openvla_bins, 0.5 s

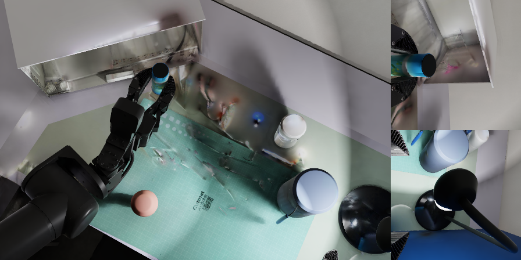R 279 223 716, 22 -27 94, 93 35 -12, 105. L -76 -108 919, 35 -75 55, 91 42 -1, 34. Camera 941, 0 -25 -97

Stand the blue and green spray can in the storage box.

128 128 128 128 128 128 255 123 120 131 125 136 113 0
